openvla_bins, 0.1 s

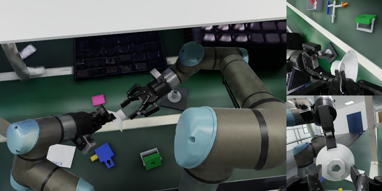R -57 55 850, -80 58 -14, -55 -63 55, 57. L -111 75 798, 57 -7 82, -57 68 46, 4. Camera 1024, 0 -43 -90

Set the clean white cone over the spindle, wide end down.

127 129 128 128 128 128 166 128 128 128 128 128 128 0
